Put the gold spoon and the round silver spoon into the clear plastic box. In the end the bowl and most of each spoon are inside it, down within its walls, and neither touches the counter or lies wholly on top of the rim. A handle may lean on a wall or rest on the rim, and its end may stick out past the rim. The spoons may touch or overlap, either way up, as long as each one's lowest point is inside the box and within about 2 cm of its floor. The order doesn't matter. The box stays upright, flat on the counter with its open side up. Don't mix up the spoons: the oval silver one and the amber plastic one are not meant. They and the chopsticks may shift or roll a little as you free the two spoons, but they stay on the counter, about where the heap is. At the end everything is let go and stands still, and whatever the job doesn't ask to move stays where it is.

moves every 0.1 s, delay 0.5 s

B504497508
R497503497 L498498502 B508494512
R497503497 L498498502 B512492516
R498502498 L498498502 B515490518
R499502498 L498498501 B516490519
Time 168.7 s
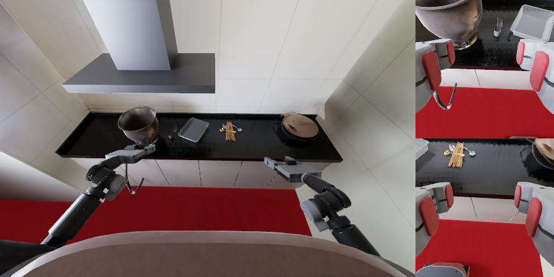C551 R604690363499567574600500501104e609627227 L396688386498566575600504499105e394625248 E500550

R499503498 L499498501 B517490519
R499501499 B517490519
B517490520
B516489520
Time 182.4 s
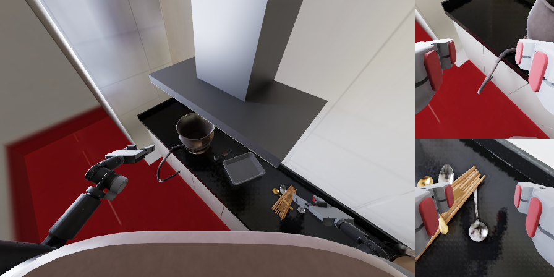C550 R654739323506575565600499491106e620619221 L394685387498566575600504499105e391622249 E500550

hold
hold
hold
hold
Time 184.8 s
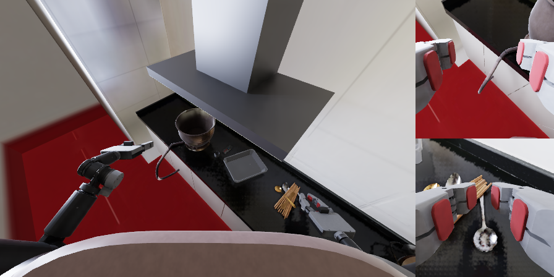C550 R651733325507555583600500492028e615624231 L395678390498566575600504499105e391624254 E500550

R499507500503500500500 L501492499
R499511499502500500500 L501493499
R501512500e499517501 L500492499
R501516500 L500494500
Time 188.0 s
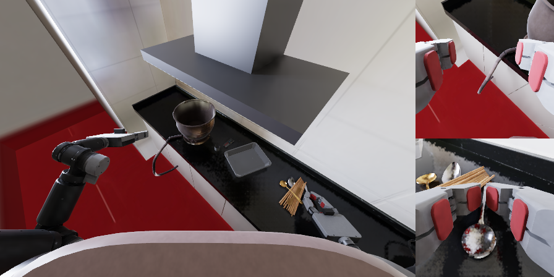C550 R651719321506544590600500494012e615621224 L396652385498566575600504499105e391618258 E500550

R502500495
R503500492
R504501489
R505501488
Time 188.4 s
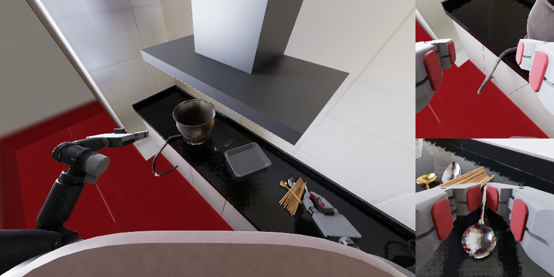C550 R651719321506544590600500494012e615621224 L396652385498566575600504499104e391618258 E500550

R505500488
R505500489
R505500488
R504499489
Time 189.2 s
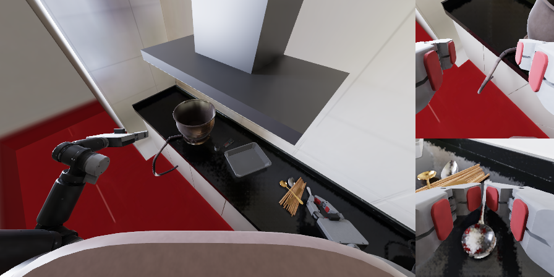C550 R654718315506544590600500493012e617620222 L396652385498566575600504499105e391618258 E500550

R501489497
R501488498
R501488498
R500488498
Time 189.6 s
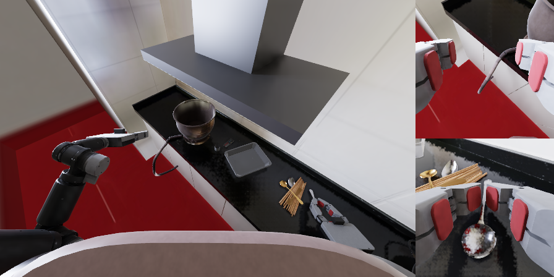C550 R655716311506544590600500494012e617620218 L396652385498566575600504499105e391618258 E500550

R500489498
R500489498
R501488498
R501488498e492498494
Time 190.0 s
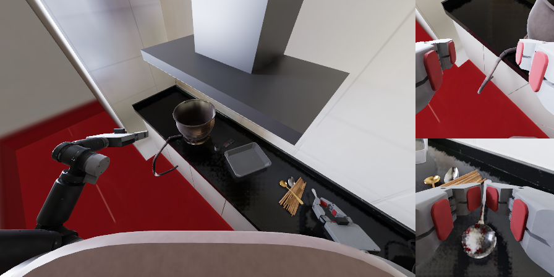C551 R656710310506544590600500494012e612619209 L396652385498566575600504499105e391618258 E500550

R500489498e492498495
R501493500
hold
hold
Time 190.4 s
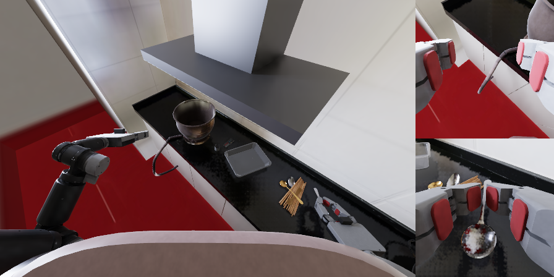C551 R656705309506544590600500494012e609617204 L396652385498566575600504499104e391618258 E500550

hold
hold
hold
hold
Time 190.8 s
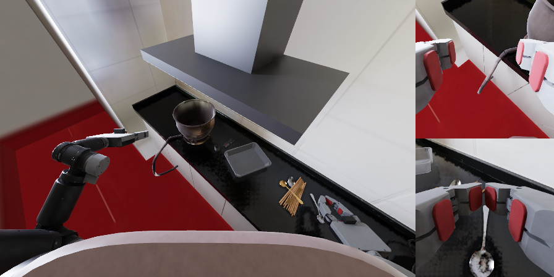C551 R656701309506543590600500494011e607617202 L396652385498566575600504499106e391618258 E500550

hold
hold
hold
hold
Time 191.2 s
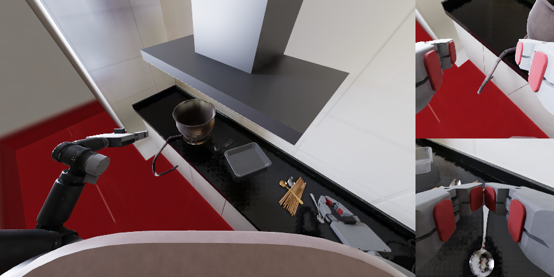C551 R656701309506543590600500494011e607617202 L396652385498566575600504499106e391618258 E500550

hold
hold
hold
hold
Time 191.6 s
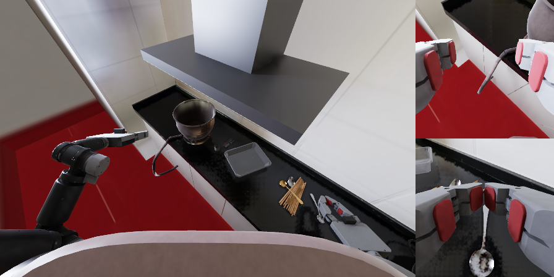C551 R656701309506543590600500494011e607617202 L396652385498566575600504499105e391618258 E500550

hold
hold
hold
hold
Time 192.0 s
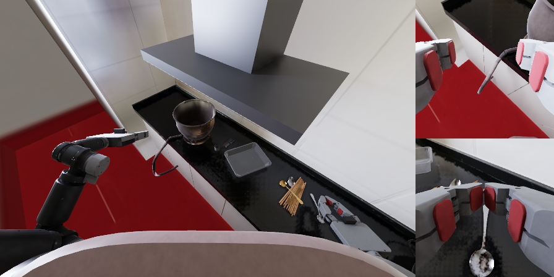C551 R656701309506543590600500494011e607617202 L396652385498566575600504499104e391618258 E500550

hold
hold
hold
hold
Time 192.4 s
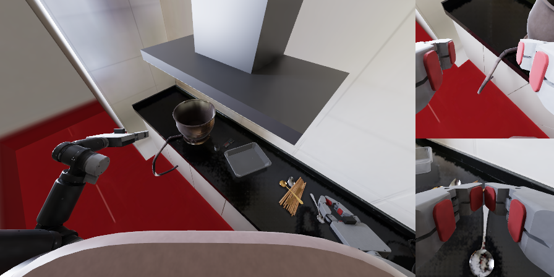C551 R656701309506543590600500494011e607617202 L396652385498566575600504499104e391618258 E500550

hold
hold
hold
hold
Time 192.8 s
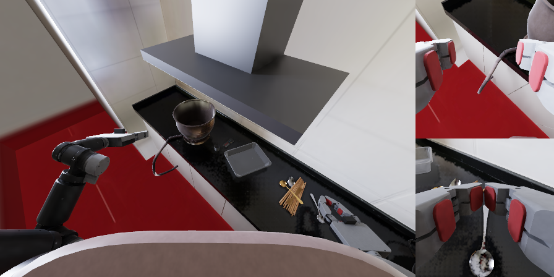C551 R656701309506543590600500494011e607617202 L396652385498566575600504499106e391618258 E500550

hold
hold
hold
hold
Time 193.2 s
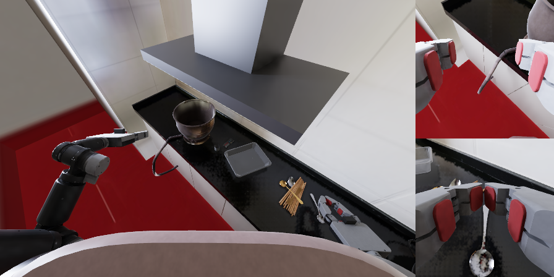C551 R656701309506543590600500494011e607617202 L396652385498566575600504499105e391618258 E500550

hold
hold
hold
hold
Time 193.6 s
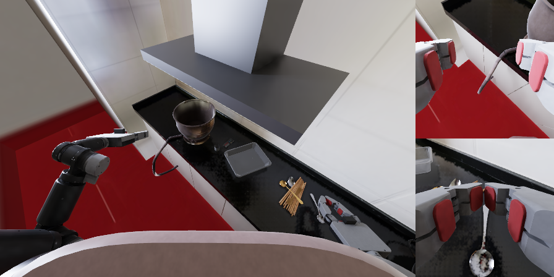C551 R656701309506543590600500494011e607617202 L396652385498566575600504499105e391618258 E500550

hold
hold
hold
hold
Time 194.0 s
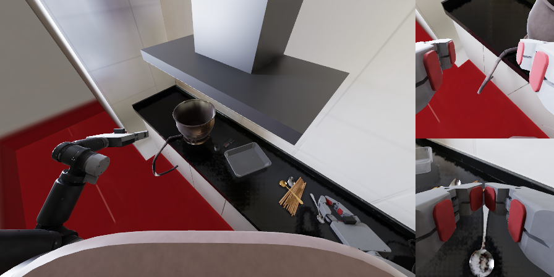C551 R656701309506543590600500494011e607617202 L396652385498566575600504499105e391618258 E500550

hold
hold
hold
hold
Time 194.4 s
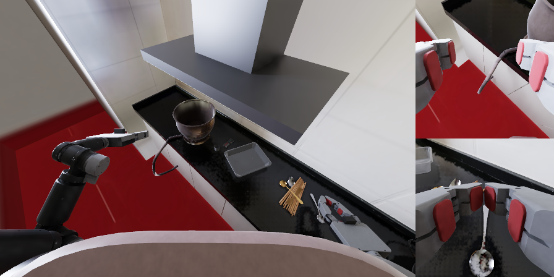C551 R656701309506543590600500494011e607617202 L396652385498566575600504499106e391618258 E500550

hold
hold
hold
hold
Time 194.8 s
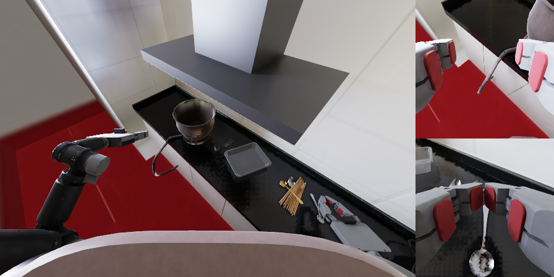C551 R656701309506543590600500494011e607617202 L396652385498566575600504499105e391618258 E500550

hold
hold
hold
hold
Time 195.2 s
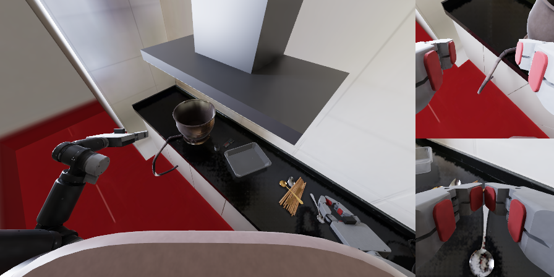C551 R656701309506543590600500494011e607617202 L396652385498566575600504499105e391618258 E500550

hold
hold
hold
hold
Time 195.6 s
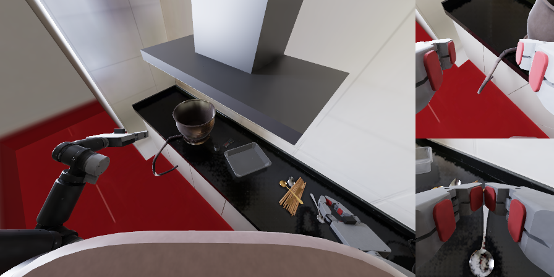C551 R656701309506543590600500494011e607617202 L396652385498566575600504499105e391618258 E500550

hold
hold
hold
hold
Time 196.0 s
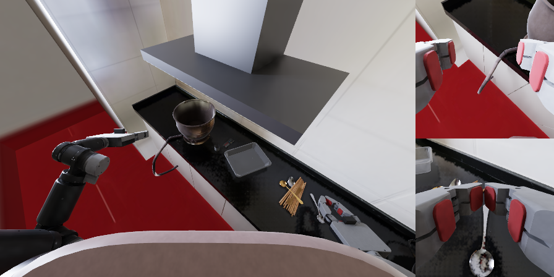C551 R656701309506543590600500494011e607617202 L396652385498566575600504499105e391618258 E500550

hold
hold
hold
hold
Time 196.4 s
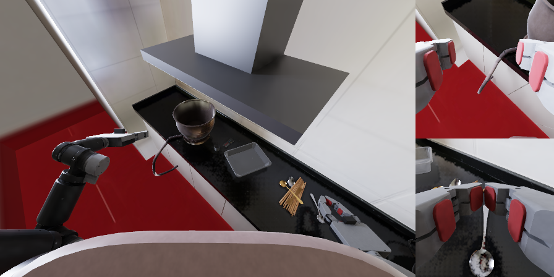C551 R656701309506543590600500494011e607617202 L396652385498566575600504499106e391618258 E500550

hold
hold
hold
hold
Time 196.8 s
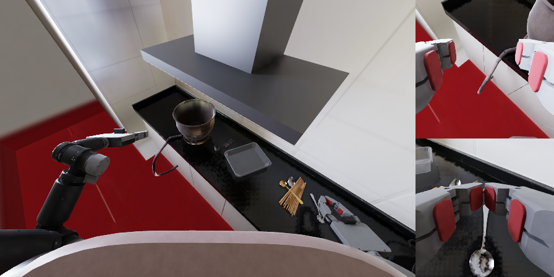C551 R656701309506543590600500494011e607617202 L396652385498566575600504499105e391618258 E500550

hold
hold
hold
hold
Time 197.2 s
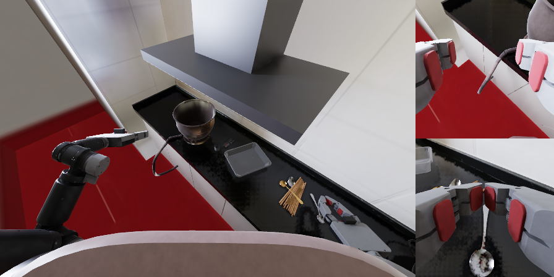C551 R656701309506543590600500494011e607617202 L396652385498566575600504499105e391618258 E500550

hold
hold
hold
hold
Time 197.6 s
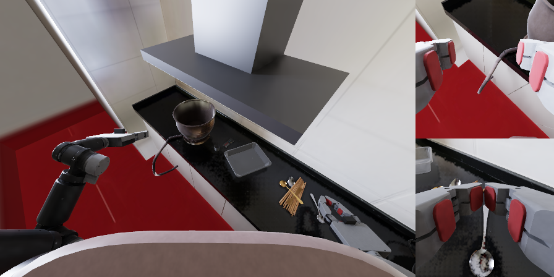C551 R656701309506543590600500494011e607617202 L396652385498566575600504499105e391618258 E500550

hold
hold
R500502497498501500540
R500503495497503500540
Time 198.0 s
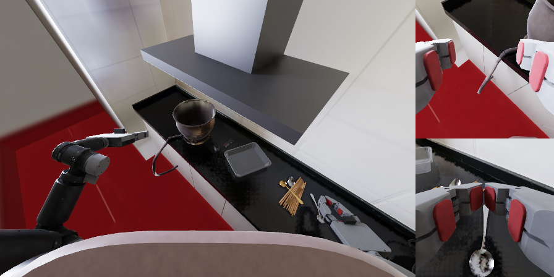C551 R656701309506543590600500494011e607617202 L396652385498566575600504499105e391618258 E500550

R500502494497503500540
R499502495498502500534
R499501496498502500517
R500502496498502500500
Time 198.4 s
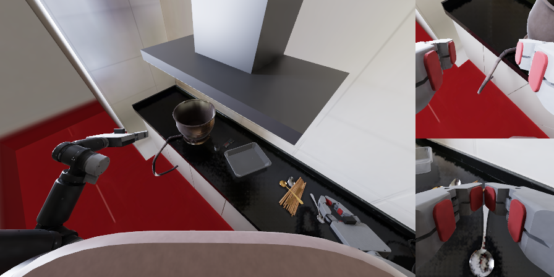C551 R656702309506544590600500493024e607617202 L396652385498566575600504499105e391618258 E500550

R500502496498502500500
R500501496
R499501496499502500500
R500502497
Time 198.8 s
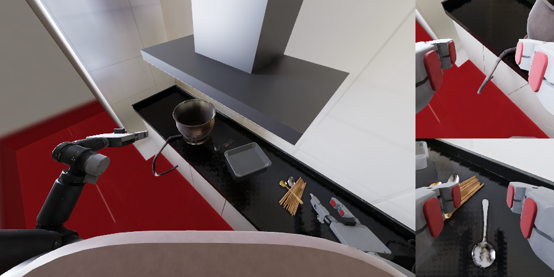C551 R656703307509548587599500490084e603616199 L396652385498566575600504499105e391618258 E500550

R499501498499501500500
R500501498
R500501498499501500500
R500501498
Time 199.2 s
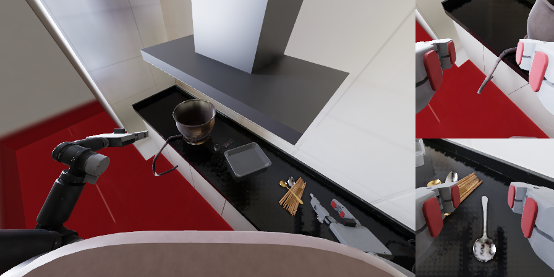C551 R656703305512550586599500487085e600615197 L396652385498566575600504499105e391618258 E500550

R499501498499501500500
R500501498498501500500
R500501498498501500500
R500501497
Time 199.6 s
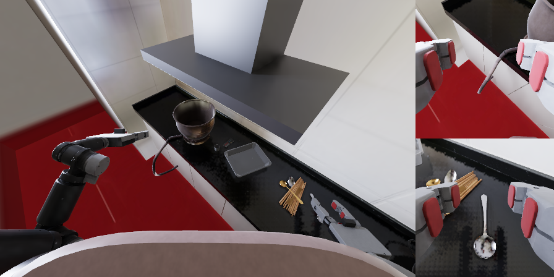C551 R656704304513551585599499485085e598615197 L396652385498566575600504499105e391618258 E500550

R499501497499502501500
R500501498
R500501498
hold
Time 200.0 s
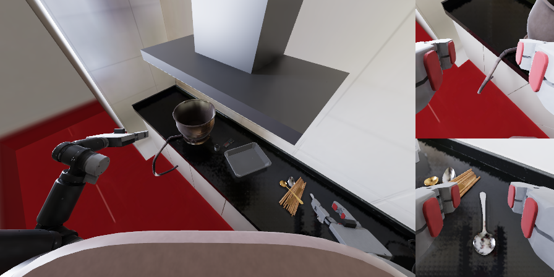C551 R656704303515553584599499483085e597614196 L396652385498566575600504499106e391618258 E500550

hold
hold
hold
hold
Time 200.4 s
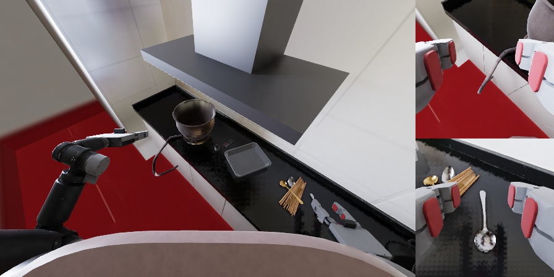C551 R656704302516554583598500481085e596614195 L396652385498566575600504499105e391618258 E500550

hold
hold
hold
hold
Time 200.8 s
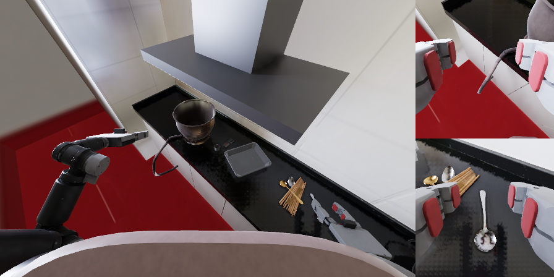C551 R656704302516554583598500481085e596614195 L396652385498566575600504499106e391618258 E500550

hold
hold
hold
hold
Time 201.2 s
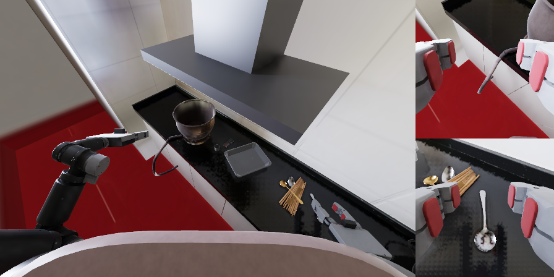C551 R656704302516554583598500481085e596613195 L396652385498566575600504499104e391618258 E500550

hold
hold
hold
hold
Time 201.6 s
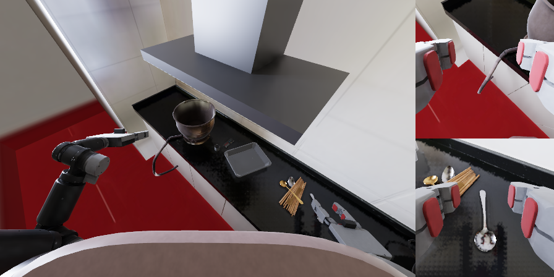C551 R656704302516554583598500481085e596613195 L396652385498566575600504499105e391618258 E500550

hold
hold
hold
hold
